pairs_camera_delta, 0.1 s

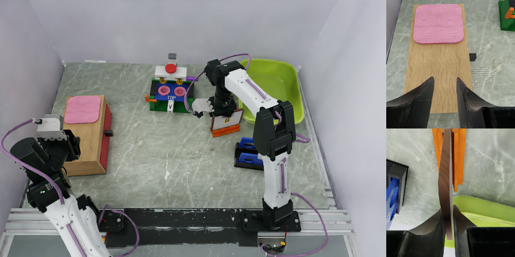R 135 -54 1008, -2 53 85, -30 -82 50, 8. L -381 32 812, -5 -63 77, 100 -3 4, 31. Camera 946, 4 -51 -86

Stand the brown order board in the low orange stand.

R: position x=+0 y=+4 z=+8 rotation rx=-1.3 ry=+0.5 rz=-0.3 grip=-8 | L: position x=+0 y=+0 z=+0 grip=-1
